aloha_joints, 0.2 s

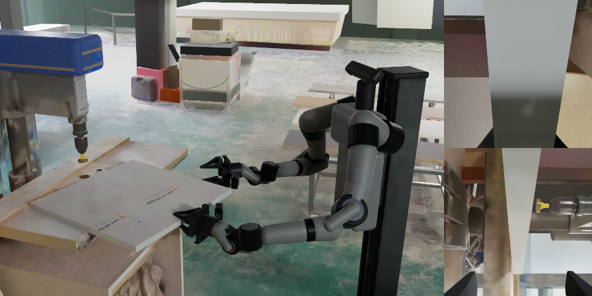R joints 22 42 -13 -145 -76 29 -14, 530 -178 10, 100 2 0, 0 2 100, 50. L joints -25 28 -16 -77 -56 -37 4, 674 118 9, 71 -70 -1, -1 1 -100, 18. Torso joints 480. Base. Camera 886 1460 718, -23 -91 -34, -97 25 0
[-0.428, 0.490, -0.281, -1.351, -0.983, -0.640, 0.073, 0.20, 0.377, 0.727, -0.228, -2.529, -1.328, 0.503, -0.238, 0.56, 0.480, 0.000, 0.000, 0.000]

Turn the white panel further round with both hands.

[-0.428, 0.490, -0.281, -1.351, -0.983, -0.640, 0.073, 0.00, 0.394, 0.607, -0.524, -2.540, -1.718, 0.722, -0.342, 0.56, 0.480, 0.000, 0.000, -0.001]
